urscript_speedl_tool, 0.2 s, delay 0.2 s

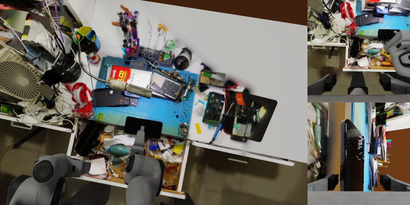R -60 1493 -5, 16 42 89, 7 -91 41, 78. L -356 1207 -130, 1 100 0, 99 -1 -16, 78. Camera 1522, 0 99 10, 100 0 0

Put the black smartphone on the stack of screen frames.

speedl(in_tool([0.000, 0.000, 0.000, 0.00, 0.00, 0.00]), a=5) # right
rq_move(0) # right
speedl(in_tool([0.000, 0.000, 0.000, 0.00, 0.00, 0.00]), a=5) # left
rq_move(0) # left
